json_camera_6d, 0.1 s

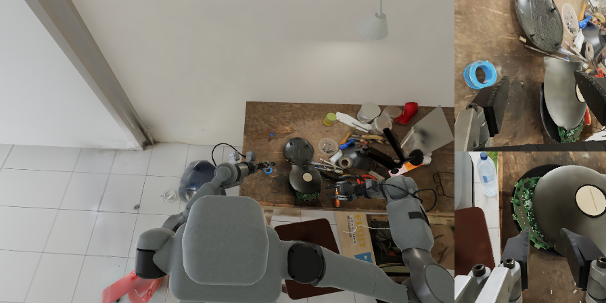R 466 188 1119, -58 16 80, 11 -96 27, 30. L 210 70 1183, 73 -5 68, 65 -25 -72, 58. Camera 1233, -1 -43 -90
{"right": {"position": [0.466, 0.188, 1.119], "rotation": [-0.809, -0.244, -0.535, 0.111, -0.957, 0.268], "gripper": 0.030}, "left": {"position": [0.210, 0.070, 1.183], "rotation": [-0.203, -0.967, 0.152, 0.651, -0.249, -0.717], "gripper": 0.058}}

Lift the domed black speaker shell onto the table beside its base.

{"right": {"position": [0.468, 0.194, 1.134], "rotation": [-0.825, -0.157, -0.543, -0.003, -0.960, 0.282], "gripper": 0.020}, "left": {"position": [0.249, 0.094, 1.175], "rotation": [-0.187, -0.950, 0.250, 0.606, -0.312, -0.731], "gripper": 0.052}}
